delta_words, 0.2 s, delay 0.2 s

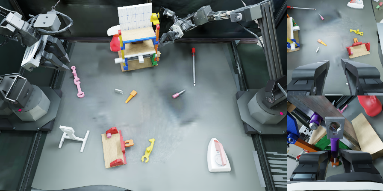R 61 721 733, -83 28 -47, -14 72 68, 14. L -238 492 427, 59 80 -2, -3 -1 -100, 21. Camera 810, -1 84 54, 100 1 0

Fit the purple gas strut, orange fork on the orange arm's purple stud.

R right 1 up 3 away 1 tipaway 1 close 14 L right 0 tipaway 0 open 1
